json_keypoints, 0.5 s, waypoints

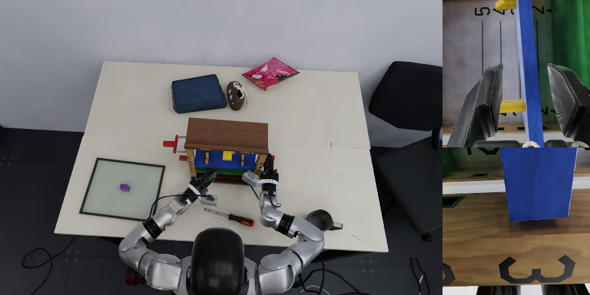R 389 -165 136, 100 -5 0, 0 0 100, 16. L 329 24 135, 74 -68 1, 1 0 -100, 37. Camera -18 10 1096, 42 -1 -91, 3 -100 2
{"right": {"points": [269.4, -158.9, 136.8, 389.2, -165.1, 118.4, 389.4, -165.2, 154.2]}, "left": {"points": [240.9, 105.8, 134.4, 329.5, 24.5, 106.7, 328.8, 24.4, 163.8]}}

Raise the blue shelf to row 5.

{"right": {"points": [269.4, -159.0, 136.8, 389.2, -165.2, 126.5, 389.3, -165.2, 146.5]}, "left": {"points": [276.2, 70.5, 132.8, 364.3, -11.2, 105.5, 364.0, -11.2, 161.1]}}
